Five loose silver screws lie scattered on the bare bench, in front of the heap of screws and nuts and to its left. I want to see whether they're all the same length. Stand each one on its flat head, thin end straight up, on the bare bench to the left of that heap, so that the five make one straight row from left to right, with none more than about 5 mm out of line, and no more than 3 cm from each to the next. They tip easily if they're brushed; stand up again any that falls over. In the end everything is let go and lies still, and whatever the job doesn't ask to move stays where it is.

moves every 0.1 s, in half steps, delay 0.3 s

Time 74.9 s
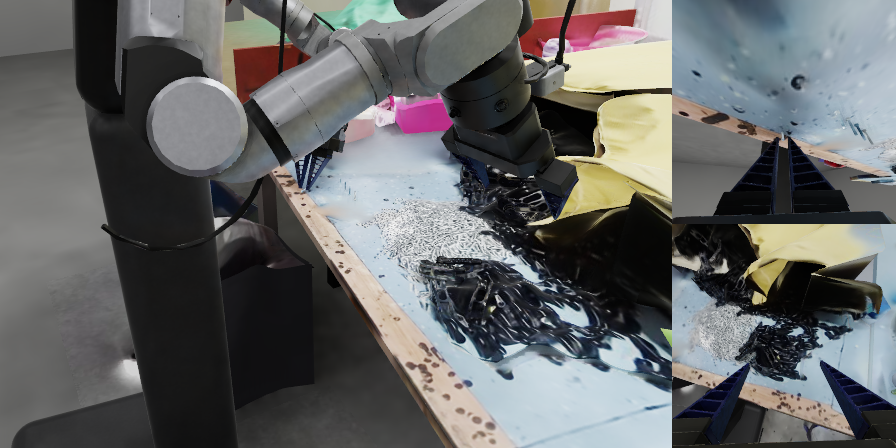C530 R558587418545581537562501422104e470548375 L483638527480590462589500454013e450533550

L496504501
L496502501
L496494501
L496486501
L501482502506506492498
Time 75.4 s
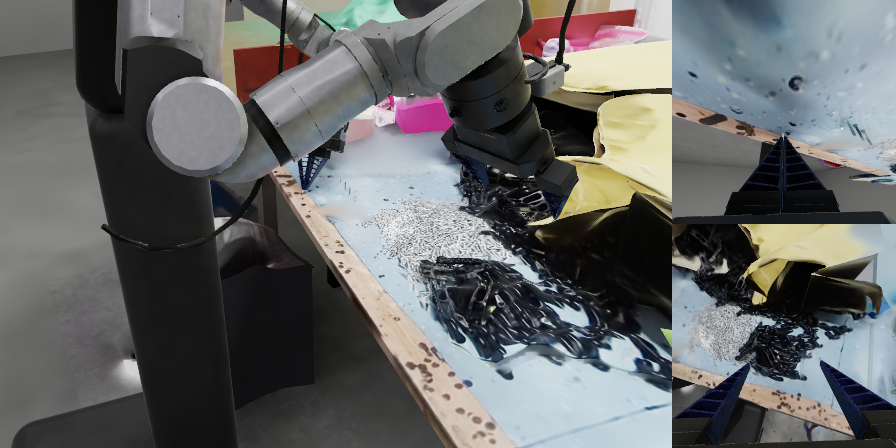C530 R558587418545581537562501422104e470548375 L483638527480590461589500454003e449533550

L503484501512512481498
L501484497516516473498
L500482494517518471498
L502482495520518472498
L504484494522518471498
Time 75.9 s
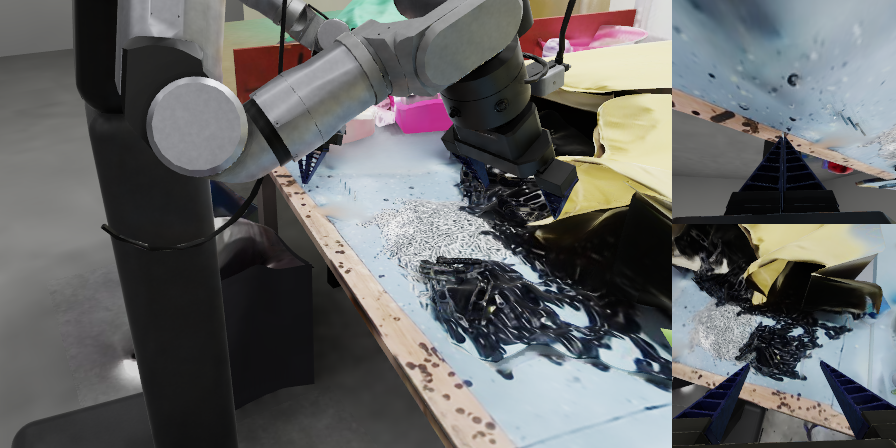C530 R558587418545581537562501422104e470548375 L484635529487594469587496451003e443531555

L507486495522518471498
L503486497520518474498
L506488500520516474498
L507492502520516474498
L508496504520516474498
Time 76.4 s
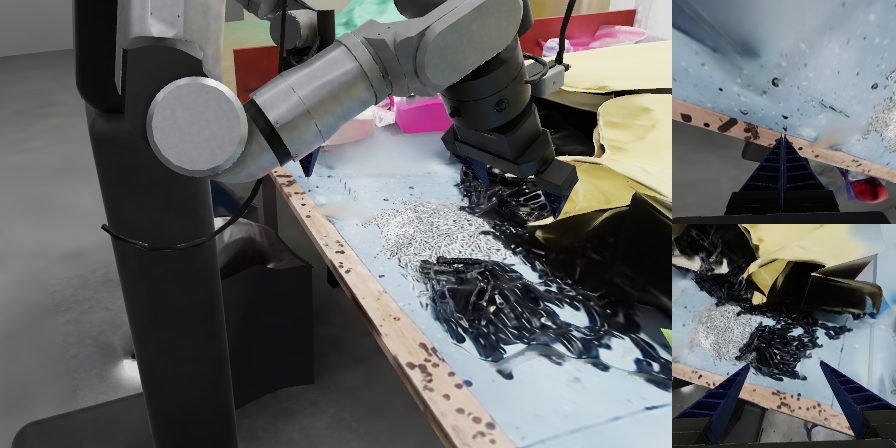C530 R558587418545581537562501422104e470548375 L486631530509599490576486436003e431526562

L508496506522516473498
L508498506520514474498
L509502501518514473498
L510504503518516473498
L508506504518516473498
